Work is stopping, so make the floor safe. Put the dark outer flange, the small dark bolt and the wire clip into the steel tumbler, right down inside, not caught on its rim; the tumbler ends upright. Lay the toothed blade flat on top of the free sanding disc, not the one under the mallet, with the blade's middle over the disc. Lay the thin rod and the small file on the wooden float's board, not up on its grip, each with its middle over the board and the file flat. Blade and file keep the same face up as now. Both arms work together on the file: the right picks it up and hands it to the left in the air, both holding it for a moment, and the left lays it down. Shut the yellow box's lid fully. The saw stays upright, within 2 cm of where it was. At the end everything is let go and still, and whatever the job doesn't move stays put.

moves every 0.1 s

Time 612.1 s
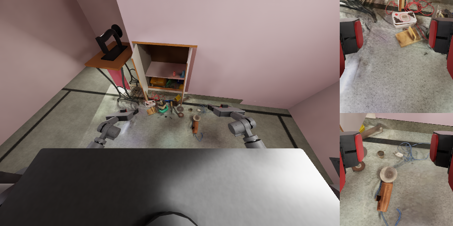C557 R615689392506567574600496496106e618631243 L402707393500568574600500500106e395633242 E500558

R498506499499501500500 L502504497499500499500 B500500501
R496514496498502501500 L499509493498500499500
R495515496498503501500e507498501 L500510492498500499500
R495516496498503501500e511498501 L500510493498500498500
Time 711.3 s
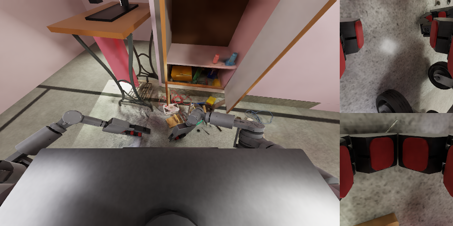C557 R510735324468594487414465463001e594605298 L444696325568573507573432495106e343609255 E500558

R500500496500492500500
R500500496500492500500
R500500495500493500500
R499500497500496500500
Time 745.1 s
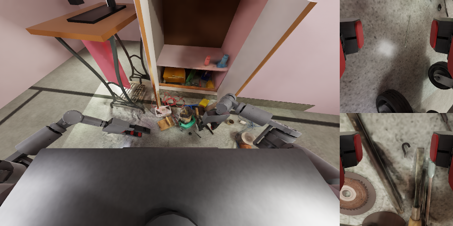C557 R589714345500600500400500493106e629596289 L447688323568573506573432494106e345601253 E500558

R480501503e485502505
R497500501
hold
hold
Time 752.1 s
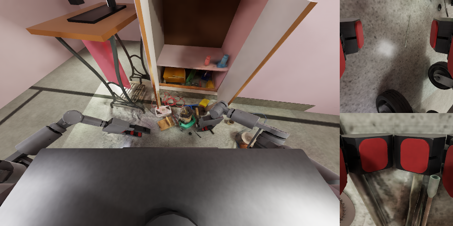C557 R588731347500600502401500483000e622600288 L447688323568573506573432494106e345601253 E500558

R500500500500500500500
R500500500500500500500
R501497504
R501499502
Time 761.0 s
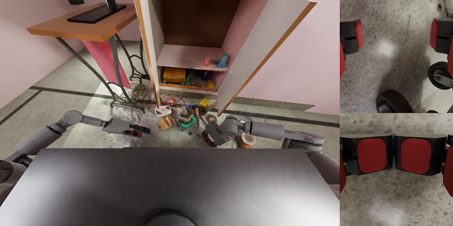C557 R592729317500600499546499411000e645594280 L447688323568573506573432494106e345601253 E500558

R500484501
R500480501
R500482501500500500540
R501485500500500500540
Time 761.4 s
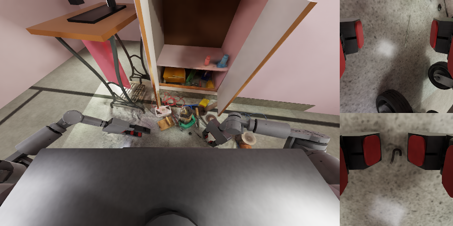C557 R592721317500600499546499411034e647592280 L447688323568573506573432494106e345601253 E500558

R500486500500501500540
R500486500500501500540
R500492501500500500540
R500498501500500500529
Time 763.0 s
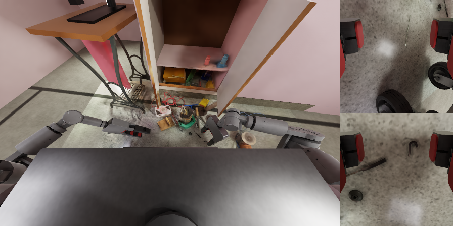C557 R588717323500600502529502404106e644592283 L447688323568573506573432494106e345601253 E500558

R480498519502522500500e478509508
R478498519502523501500e476510508
R476498518501525501500e475510507
R474497516501527501500e471510507
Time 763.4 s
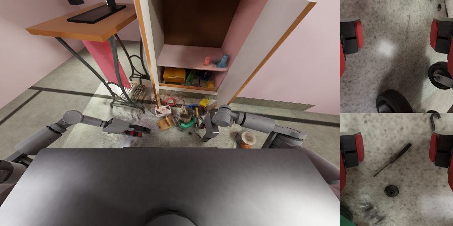C557 R579716333501600505489505401106e633597287 L447688323568573506573432494106e345601253 E500558

R473497512501527501500e472510505
R474498509500527501500e472509504
R473498506499527502500e471508504
R473498503499526502500e472507502
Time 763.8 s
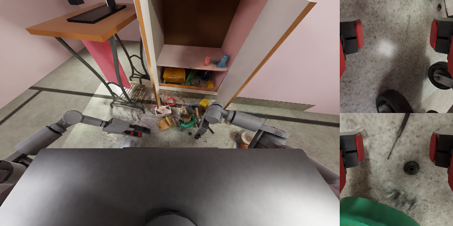C557 R569715336500600505455504411106e622600288 L447688323568573506573432494106e345601253 E500558

R476498500499524501500e473506502
R478498498499523501500e475505501
R480499496498521501500e477504501
R482499495498518500500e478503501
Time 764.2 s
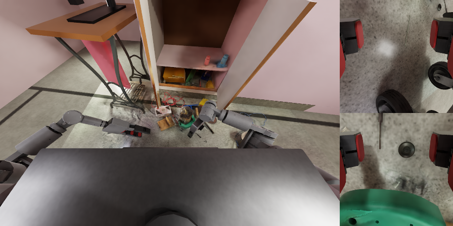C557 R559714336500600502425502434106e611602289 L447688323568573506573432494106e345601253 E500558

R486499495498514500500e482502500
R489499496499510500500e488501500
R493500497499505500500e493501500
R498500499e497501500
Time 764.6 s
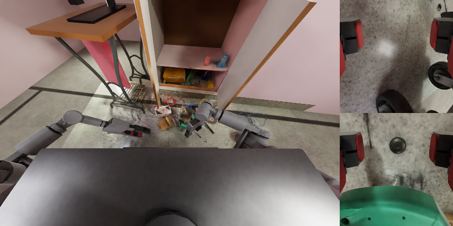C557 R555714334500600501418500443106e606603289 L447688323568573506573432494106e345601253 E500558

hold
hold
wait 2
R498505501500500500460
R497510502500500500460
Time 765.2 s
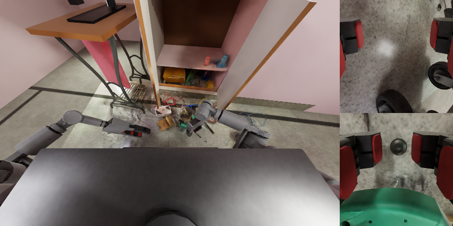C557 R555715335501600500417501444058e605603289 L447688323568573506573432494106e345601253 E500558

R497510503500501500460
R496509503500501500460
R496508503500500500486
R497507502500500500491
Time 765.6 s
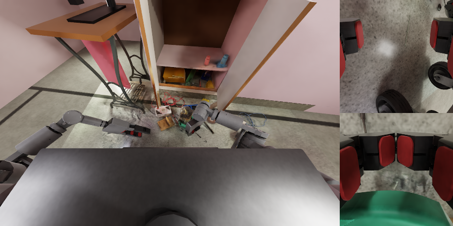C557 R554718336501600500417501444003e603603289 L447688323568573506573432494106e345601253 E500558

R498506501
R499503501
hold
hold
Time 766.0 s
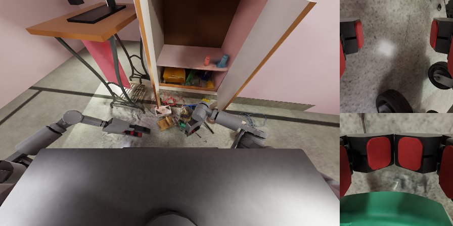C557 R554720336501600500417501444002e602603289 L447688323568573506573432494106e345601253 E500558

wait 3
R500502500
R500505500
R500506500
R500505500
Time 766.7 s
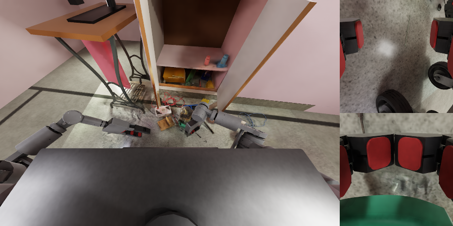C557 R554722336501600500417501444002e602603289 L447688323568573506573432494106e345601253 E500558

R499504500
R500503500
R500503500
R500504500
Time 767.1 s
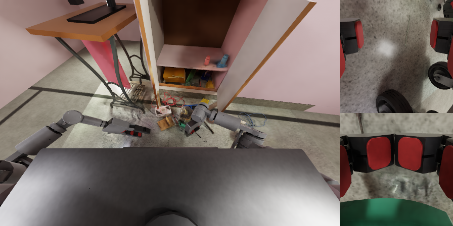C557 R554723336501600500417501444002e601603288 L447688323568573506573432494106e345601253 E500558

R500504499
R500504499
R500504500
R500504500
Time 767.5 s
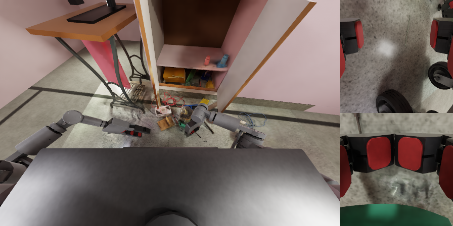C557 R554725336501600500417501444002e601604288 L447688323568573506573432494106e345601253 E500558

R500504500
R500504500
R500504500
R500502500
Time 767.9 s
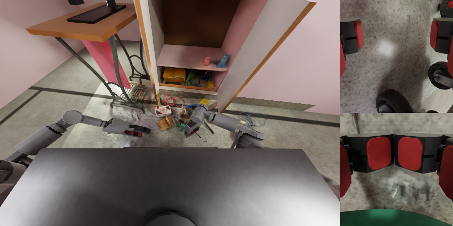C557 R554726336501600500417501444002e600604288 L447688323568573506573432494106e345601253 E500558

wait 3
R500501500
R500502500
R500503500
R500503500
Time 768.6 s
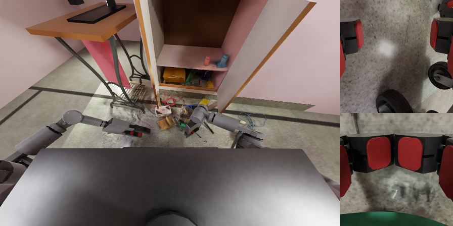C557 R554727336501600500417501444002e600604288 L447688323568573506573432494106e345601253 E500558

R500503500
R500502500
R500500500
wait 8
R500501500
hold
R499500496
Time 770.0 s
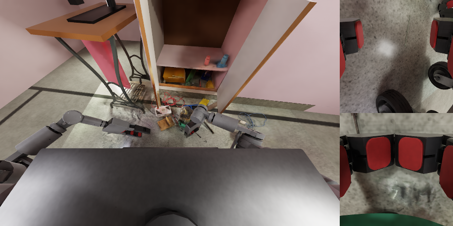C557 R553727336501600500417501444002e600604287 L447688323568573506573432494106e345601253 E500558

R499500493
R500500490
R501499490
R501500494
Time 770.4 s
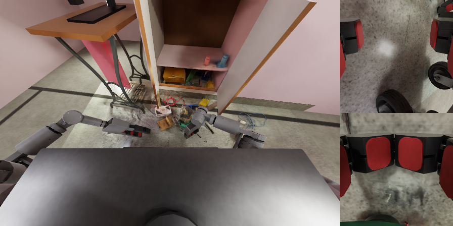C557 R552727333500600500417500444002e601606286 L447688323568573506573432494106e345601253 E500558

R501500494
R500500492
R500503494
R500503495
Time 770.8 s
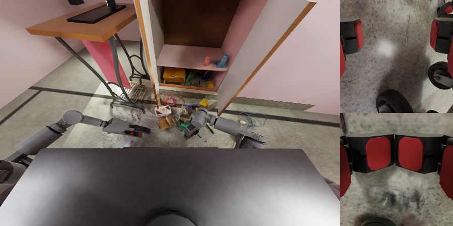C557 R552727331500600500417500444001e602607285 L447688323568573506573432494106e345601253 E500558

R500500493
R500499494
R500500493
R500500492
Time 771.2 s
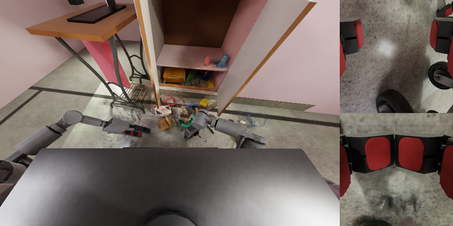C557 R552727328500600501417500444001e604608283 L447688323568573506573432494106e345601253 E500558

R501501494
R501501494
R499499492
R500499494
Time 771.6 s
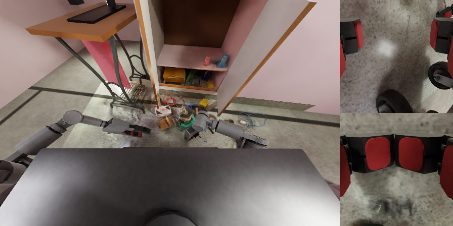C557 R552727325500600500417500444001e605609282 L447688323568573506573432494106e345601253 E500558

R501502494
R500502493
R500501495
R500500494
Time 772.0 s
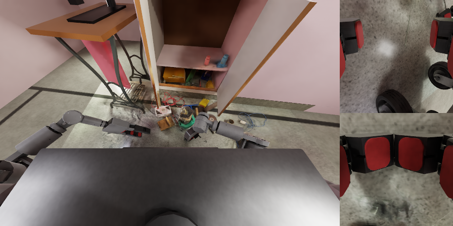C557 R552727323500600501417500444001e606610280 L447688323568573506573432494106e345601253 E500558

R500499493
R500500494
R500501495
R500501495
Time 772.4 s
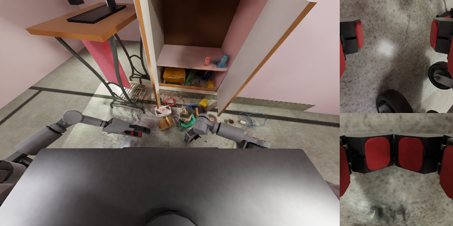C557 R551727321500600501417500444001e607611279 L447688323568573506573432494106e345601253 E500558

R500500494
R500499495
R500500495
R501501496
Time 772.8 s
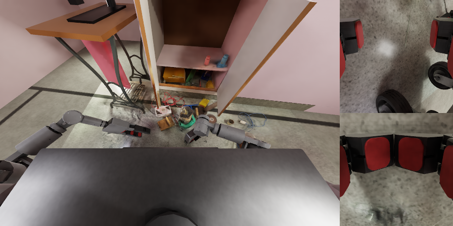C557 R552727318500600501417500444001e607612278 L447688323568573506573432494106e345601253 E500558

R501500496
R500500495
R500500496
R500500497
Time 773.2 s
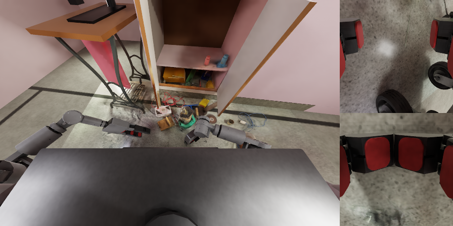C557 R552727317500600501417500444001e608612277 L447688323568573506573432494106e345601253 E500558

R500500497
R500500496
R500500495
R500501496
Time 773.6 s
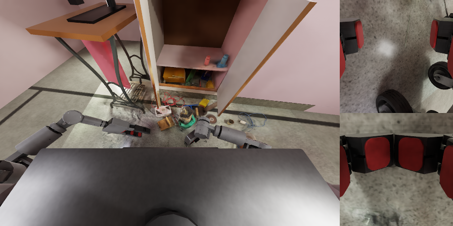C557 R552728315500600501417500444001e608613277 L447688323568573506573432494106e345601253 E500558

hold
hold
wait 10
R500497500
R500494500
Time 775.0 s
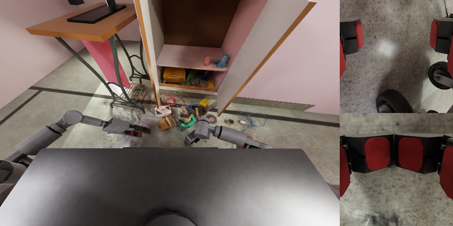C557 R552727314500600500417500444001e608613276 L447688323568573506573432494106e345601253 E500558

R500490500
R500487500
R500484501
R500481501
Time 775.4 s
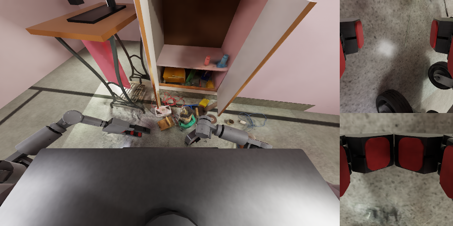C557 R552721314500600500417500444001e609612277 L447688323568573506573432494106e345601253 E500558

R500483501500500500540
R500485500500500500540
R501486500500500500540
R500486500500500500540
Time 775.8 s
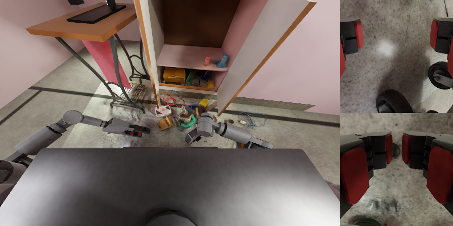C557 R552715314500600500417500444057e609611279 L447688323568573506573432494106e345601253 E500558

R500492500500500500540
R500498501500500500532
R500500501500500500537
R500500500500500500509
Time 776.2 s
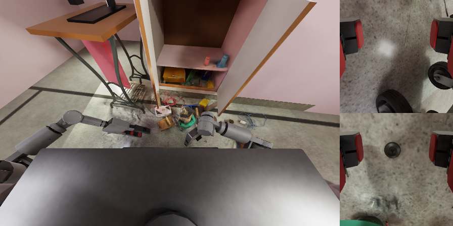C557 R552714314500600500417500444106e610611279 L447688323568573506573432494106e345601253 E500558

hold
hold
R501501503500499500500e500499501
R505502511500495500500e501496505
R510503521500491499500e502492511
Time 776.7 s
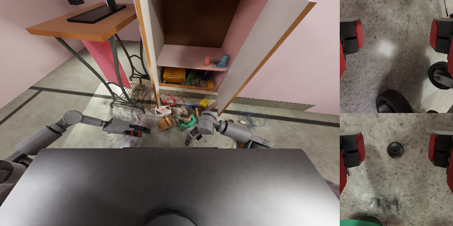C557 R553714315501600499419500441106e610610280 L447688323568573506573432494106e345601253 E500558

R515504530500488499500e501488515
R517503535499487500500e502486516
R518501539499487500500e502484518
R517498540501487501500e502484517
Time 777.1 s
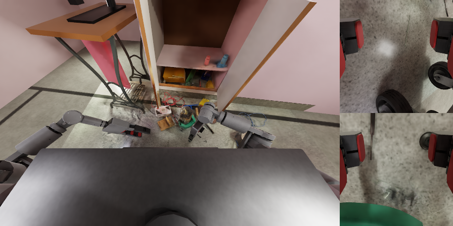C557 R561715332502600499433501425106e611604287 L447688323568573506573432494106e345601253 E500558

R515496537501489501500e503486514
R513496529501492501500e501488512
R507497517500495501500e501493506
R502499508e499497503
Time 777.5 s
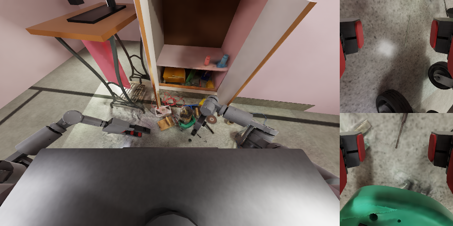C557 R566714342500600500441501419106e611599291 L447688323568573506573432494106e345601253 E500558

hold
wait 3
B496496500
B493493500
B490490500
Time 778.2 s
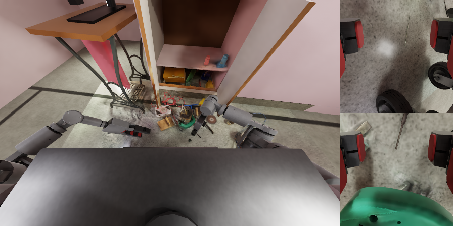C557 R566714342500600500442500419106e611599292 L447688323568573506573432494106e345601253 E500558

B487488500
B486488500
B486488500
B486488500
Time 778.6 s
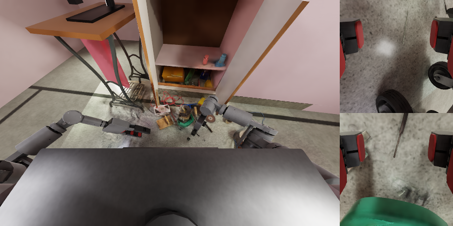C557 R562719342500600500442500419106e608605292 L444693323568573506573432494106e342606253 E500558

B486487500
B486487500
B486487500
B486487500
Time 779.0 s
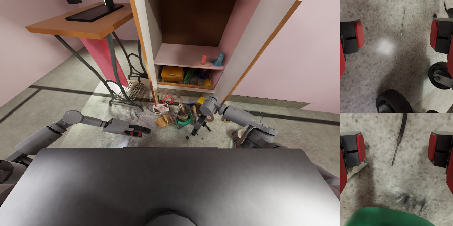C557 R565719343500600500442500419106e611605293 L447693323568573506573432494106e345606254 E500558

B486487500
B486487500
B486487500
B489490500
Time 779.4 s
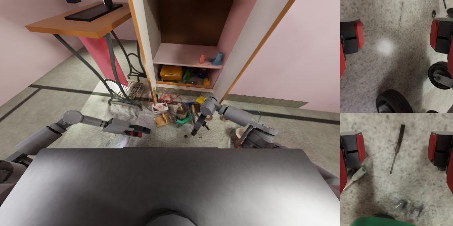C557 R562722340500600500441500419106e608608289 L444696320568573506573432494106e341609251 E500558

B492494500
B496497500
hold
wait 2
R498505500501500500460
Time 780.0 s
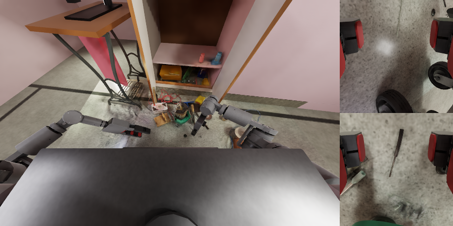C558 R561721339500600500442500419080e607606288 L443694319568573506573432494106e341607250 E500558

R496510501501500500460
R496511501500500500460
R496509501500500500460
R496508500500500500494
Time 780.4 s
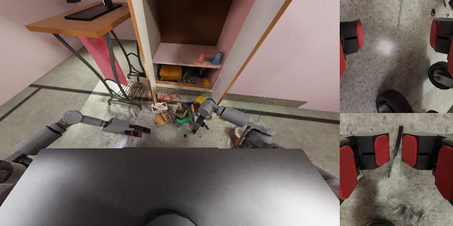C558 R560724339500600501441501419013e605607288 L443694319568573506573432494106e341607250 E500558

R496508501500500500493
R497507501
R497504501
hold
